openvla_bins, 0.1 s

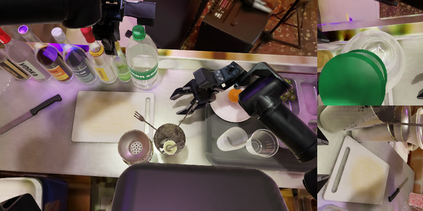R 63 -1 747, -77 44 46, -35 -89 28, 48. L -134 -181 676, 0 30 95, -7 95 -30, 47. Camera 810, 0 -29 -96

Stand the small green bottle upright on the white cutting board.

128 128 128 128 128 128 115 128 128 128 128 128 128 7
